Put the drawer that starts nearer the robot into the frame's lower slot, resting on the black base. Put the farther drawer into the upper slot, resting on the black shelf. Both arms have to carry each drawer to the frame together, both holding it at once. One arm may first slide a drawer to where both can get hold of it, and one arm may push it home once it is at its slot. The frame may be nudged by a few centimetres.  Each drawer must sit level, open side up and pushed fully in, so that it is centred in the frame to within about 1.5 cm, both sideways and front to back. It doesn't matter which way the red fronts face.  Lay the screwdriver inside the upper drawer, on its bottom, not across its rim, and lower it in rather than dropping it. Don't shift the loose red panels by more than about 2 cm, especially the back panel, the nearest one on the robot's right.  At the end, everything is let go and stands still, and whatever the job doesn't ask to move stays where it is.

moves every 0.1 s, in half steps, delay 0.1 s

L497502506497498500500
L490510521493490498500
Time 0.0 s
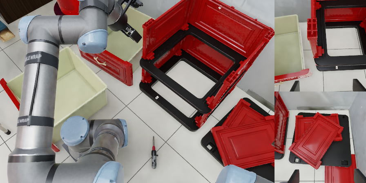C560 R619657289534589532571498430088 L501655405534588534570500429088

L478520546483476497500
L462534576473460492500
L444552607462444489500
L426570633452428488500
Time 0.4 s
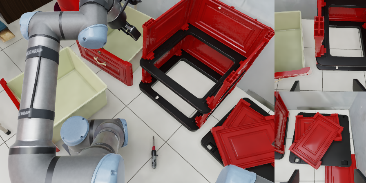C560 R619657289534589532571498430088 L499657410533589531576495435088

L407592651444416488500
L388612666437404489500
L371634672432396490500
L397610633446418493500
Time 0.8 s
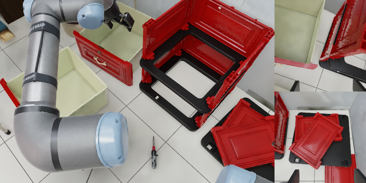C560 R619657289534589532571498430088 L489668427529594520592479467088

L387624628445414495500
L378640624441410496500
L361664626436400497500
L388634597449420499500
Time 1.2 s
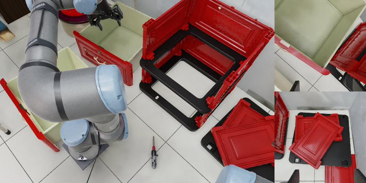C560 R619657289534589532571498430088 L475683444526596507596473509088

L382646591448418500500
L380652580448420503500
L374664574446416505500
L376666564446418505500
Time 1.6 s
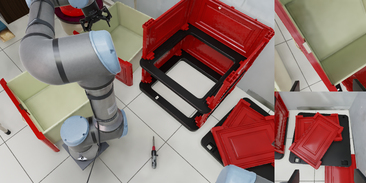C560 R619657289534589532571498430088 L460701456526596494586480547088

L386656552450426506500
L405634539459438506500
L430602526469456505500
L454566516480472502500
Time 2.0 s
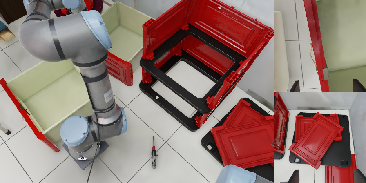C560 R619657289534589532571498430088 L447719463528595482567494574088

L473538509489484503500
L484520504494492500500
L491510503
L496506501
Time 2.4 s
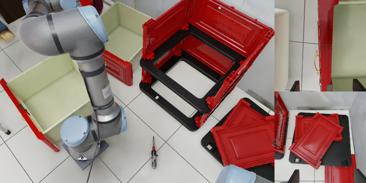C560 R619657289534589532571498430088 L443725464528594479560500580088

L497504500
L499502501
hold
hold
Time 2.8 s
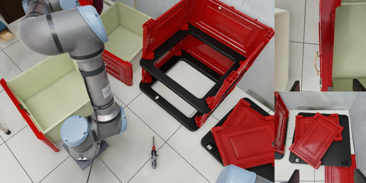C560 R619657289534589532571498430088 L442726464529593479559500580088

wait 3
L501510499500500500460
L501520499500500500460
L503528500500500500460
L501534499
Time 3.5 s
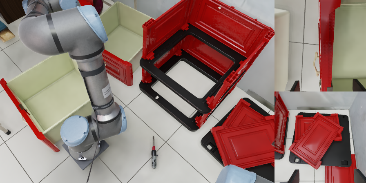C560 R619657289534589532571498430088 L442727464529593479559500581080

L503534500500500500469
L503532500500500500485
L503530500500500500494
L504528499500500500494
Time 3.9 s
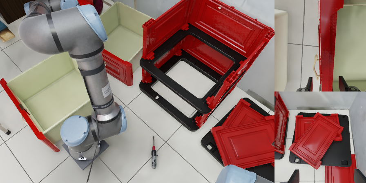C560 R619657289534589532571498430088 L442730464529593479559500581045

L503526497
L503524497
L503522497
L501518499
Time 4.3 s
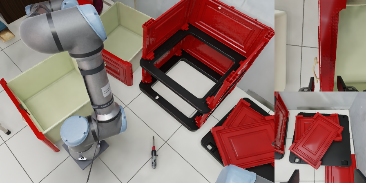C560 R619657289534589532571498430088 L442733464529593479559500581042

L503518500
L503514500
L501512499
L501512499
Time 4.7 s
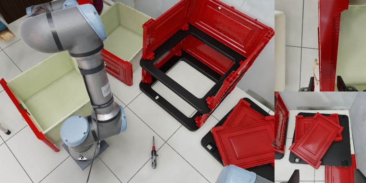C560 R619657289534589532571498430088 L442735464529593479559500581042

L501512499
L501512499
L501512499
L501510499
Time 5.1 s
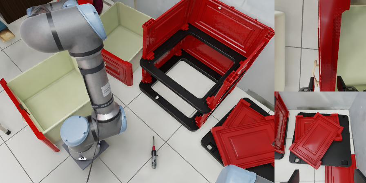C560 R619657289534589532571498430088 L442736464529593479559500581042

L501510499
L501510499
L501510499
L501510499
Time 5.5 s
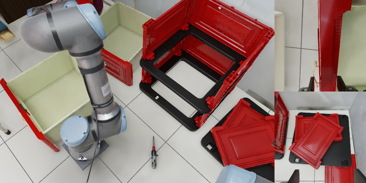C560 R619657289534589532571498430088 L442737464529593479559500581042

L503510497
L503510497
L503510497
L501508499
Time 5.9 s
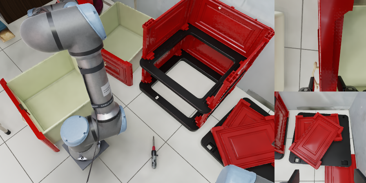C560 R619657289534589532571498430088 L442738464529593479559500581042

L501506499
L501504499
hold
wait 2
L501502499499500501460
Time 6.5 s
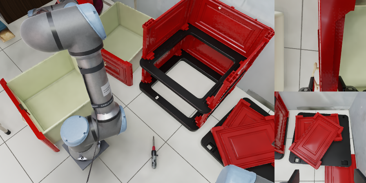C560 R619657289534589532571498430088 L442739464529593479559500581042

L501500499499500501460
L500500500501500501460
hold
L499500501500500500473
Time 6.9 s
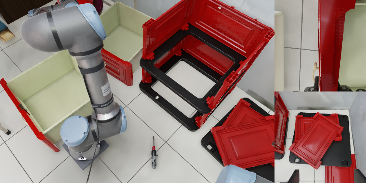C560 R619657289534589532571498430088 L443739464528593479559500581021

L500498500500500500486
L500498500500500500486
L500498500500500500486
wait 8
L500492500
L500488500
L496488493500494500490
L490490484500492500490
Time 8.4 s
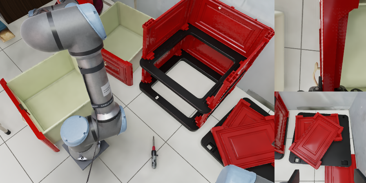C560 R619657289534589532571498430088 L443739464528593479559500581015

L486490480503488500490
L485492476503486500490
L485492476503486500490
L486494477501488499490
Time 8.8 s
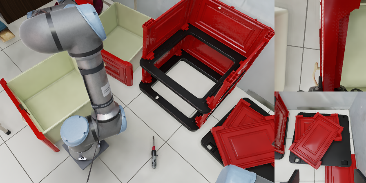C560 R619657289534589532571498430088 L442739461529593480556501583015

L486494480501488499490
L488494481500490500490
L489494486500490500490
L492494486501492501490
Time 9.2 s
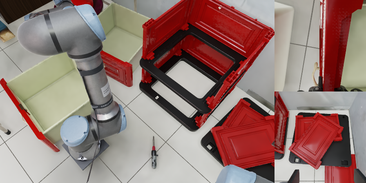C560 R619657289534589532571498430088 L440739459530593481552500585015

L493494487501492501490
L493494487503494500490
L495494489503494500490
L496494490
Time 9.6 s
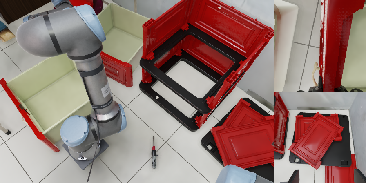C560 R619657289534589532571498430088 L439739457531594482549501587015

L496494490
L497496491500496500490
L497496491
L496496493500496500490
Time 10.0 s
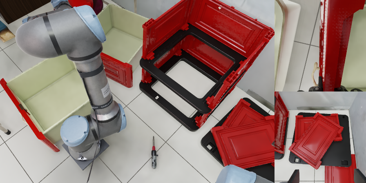C560 R619657289534589532571498430088 L439739455531594483548500588015

L496496493
L496494493501496499490
L497494494
L497494494503496500490
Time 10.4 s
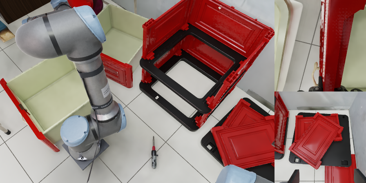C560 R619657289534589532571498430088 L439739454531593483547501588015

L497494494
L497494494501496501490
L497494494
L497494494
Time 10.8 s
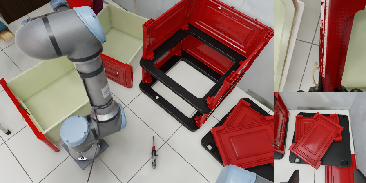C560 R619657289534589532571498430088 L439739453532593483546500589015

L497496497
L496496499
L497496500
L497496500
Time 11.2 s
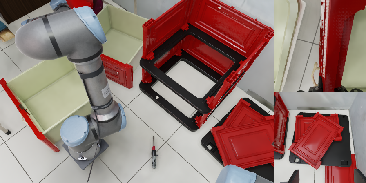C560 R619657289534589532571498430088 L439738453531594484545501589015

L497494500
L499496501
L499496501
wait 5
R496498510500496500500
R482492542501484501500
R460482588504464504500
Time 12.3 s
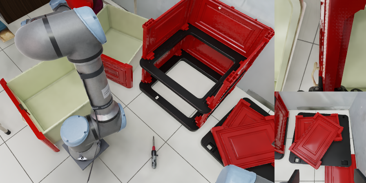C560 R619657289534589532571498430088 L439738453531594484545500589015

R431468644507442507500
R396454698511418509500
R354442744517396509500
R375452699515414507500
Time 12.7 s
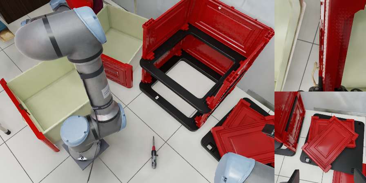C560 R612654304524588540585502447088 L439738453531594484545500589015

R339442719520400506500
R377456658515426505500
R334444688521406505500
R288434710528388506500
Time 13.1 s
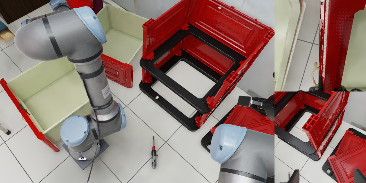C560 R595648329503586552598507483088 L439738453531594484545500589015

R319444672524408505500
R273434686532392505500
R328450633525420503500
R284440642532406505500
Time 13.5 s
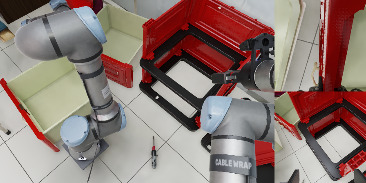C560 R572641352478580556596509525088 L439738453531594484545500589015

R246434643541392505500
R289446612535412505500
R260440609541404508500
R251440593545402509500
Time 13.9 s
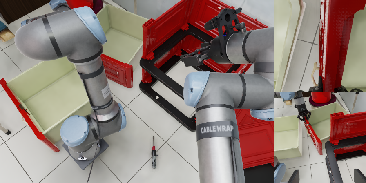C560 R545634368454571553578504562088 L439738453531594484545500589015

R302454569535424508500
R297454557538422511500
R308458543538428511500
R324462534535434511500
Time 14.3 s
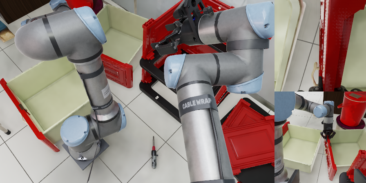C560 R519628378434561544552494585088 L439738453531594484545500589015

R358470523528448509500
R402480514520466506500
R443488507511480503500
R470494504507490502500
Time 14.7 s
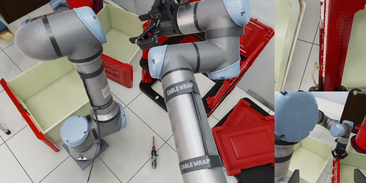C560 R502624381423554535532485594088 L439738453531594484545500589015

R486496503504494501500
R493498501
R496498501
hold
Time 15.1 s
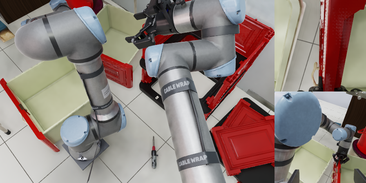C560 R499624381422552533529483594088 L439738453531594484545500589015

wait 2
R497518517496502499500
R485570562492506494500
R465648622483512488500
R443742683475520483500
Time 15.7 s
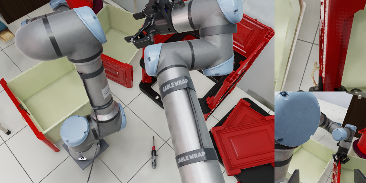C560 R498626384422553533529484594088 L439738453531594484545500589015

R448714659476518484500
R460666617483514488500
R448718633479516484500
R435792654475520480500
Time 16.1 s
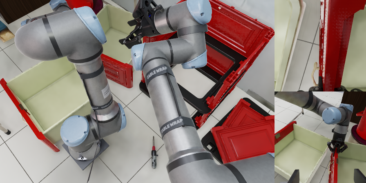C560 R492651403428561533534490593088 L439738453531594484545500589015

R443756631478518483500
R457698597485514487500
R450738595482516484500
R446778597481518483500
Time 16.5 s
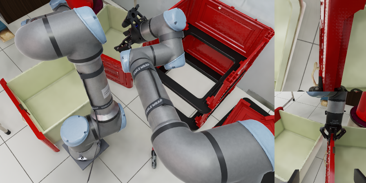C560 R485680418434568532540496591088 L439738453531594484545500589015

R453738578485516484500
R454746570483516483500
R465700550487514487500
R477644534490510490500
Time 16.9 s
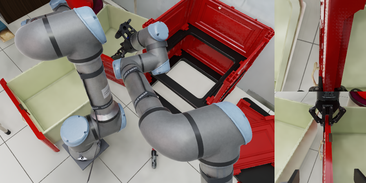C560 R479709428441575531546499589088 L439738453531594484545500589015

R486592520494506494500
R493550510496504496500
R497524506
R500512503
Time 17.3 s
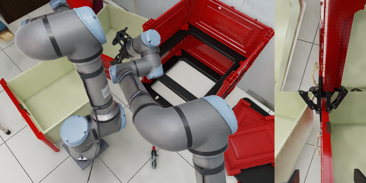C560 R477723432444577531549500587088 L439738453531594484545500589015

R501506501
R501504499
hold
hold
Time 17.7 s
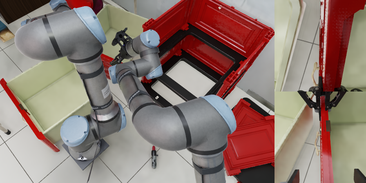C560 R477724432445578531549500587088 L439738453531594484545500589015

hold
hold
R501510499501500501460
R501520499501500501460
R503526500501500501460
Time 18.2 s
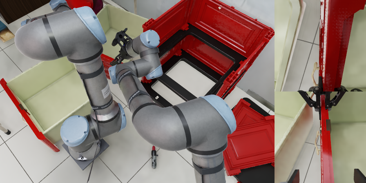C560 R477724432445578530549501587088 L439738453531594484545500589015

R503532500
R504534501501500501466
R504532501501500501483
R504530501501500501494
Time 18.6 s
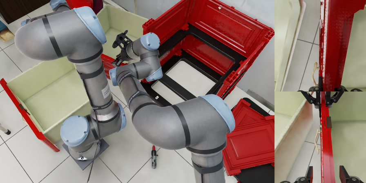C560 R477727431445578531549500587047 L439738453531594484545500589015

R503528503500498500494
R501526501
R501524501
R501520501
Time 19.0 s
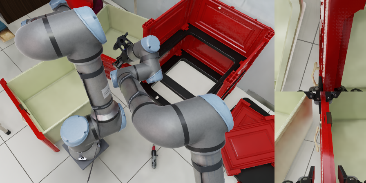C560 R477731431445578531549501587042 L439738453531594484545500589015

R503518503
R503516503
R503514500
R503514500
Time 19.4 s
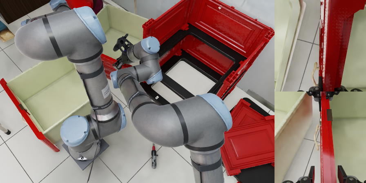C560 R477733432445578530549501587042 L439738453531594484545500589015

R501512501
R501512501
R501512501
R501510501
